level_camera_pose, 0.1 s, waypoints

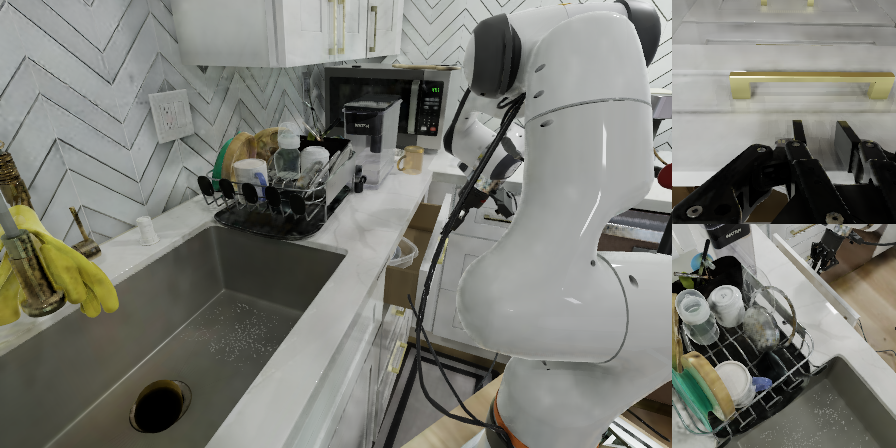R 331 503 926, -38 91 16, -40 0 -92, 30. Camera 426, 0 46 89, 100 0 0
R583626482462591516460500408030

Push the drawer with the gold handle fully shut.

R569626487453586520462500408030
